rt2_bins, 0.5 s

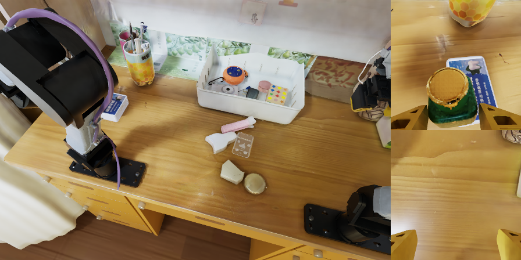R 256 -321 151, 21 2 -98, 8 -100 0, 65. L 165 421 88, 71 -20 -67, -14 -98 14, 39. Camera -198 20 560, 56 13 -82, 25 -97 1

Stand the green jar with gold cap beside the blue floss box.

0 128 128 128 128 128 128 76 131 165 96 125 98 137 255
